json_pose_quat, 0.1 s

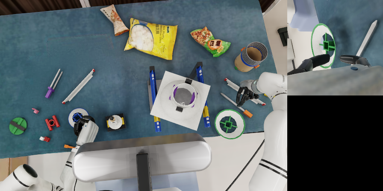R 355 -439 64, -60 46 -65, 61 -27 -75, 19, tips 2 101 116, -13 120 146, -18 69 92, -34 75 80, -50 77 69. L 362 255 48, 61 47 -64, 61 -79 0, 39, tips -1 95 122, 17 129 147, 20 69 88, 37 74 78, 53 78 69. Camera 199 -6 1119, 22 -3 -97, -11 -99 0
{"right": {"position": [0.355, -0.439, 0.064], "rotation": [0.385, -0.781, -0.465, 0.157], "gripper": 0.019, "thumb": [0.002, 0.101, 0.116], "index": [-0.013, 0.120, 0.146], "middle": [-0.018, 0.069, 0.092], "ring": [-0.034, 0.075, 0.080], "little": [-0.050, 0.077, 0.069]}, "left": {"position": [0.362, 0.255, 0.048], "rotation": [0.136, -0.858, -0.293, -0.400], "gripper": 0.039, "thumb": [-0.001, 0.095, 0.122], "index": [0.017, 0.129, 0.147], "middle": [0.020, 0.069, 0.088], "ring": [0.037, 0.074, 0.078], "little": [0.053, 0.078, 0.069]}}

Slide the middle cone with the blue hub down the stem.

{"right": {"position": [0.355, -0.440, 0.065], "gripper": 0.017}, "left": {"position": [0.375, 0.266, 0.034], "rotation": [0.135, -0.858, -0.293, -0.400], "gripper": 0.045}}
